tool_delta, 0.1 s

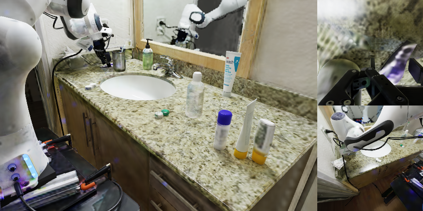R -307 352 1294, 21 94 27, -67 -7 74, 56. Camera 377, 1 43 90, 100 -2 0

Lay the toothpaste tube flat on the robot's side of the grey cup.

R498507508499501498501
